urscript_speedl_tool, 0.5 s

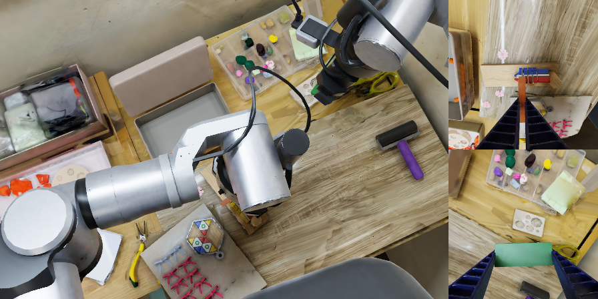R 201 839 331, -17 98 12, 59 0 81, 80. L 24 860 115, 0 100 0, 62 0 -78, 9. Camera 957, 0 97 22, 100 0 0

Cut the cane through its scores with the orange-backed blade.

speedl(in_tool([0.000, 0.000, 0.000, 0.00, 0.00, 0.00]), a=5) # right
rq_move(93) # right
speedl(in_tool([0.002, 0.002, 0.014, 0.00, 0.00, -0.01]), a=5) # left
rq_move(255) # left
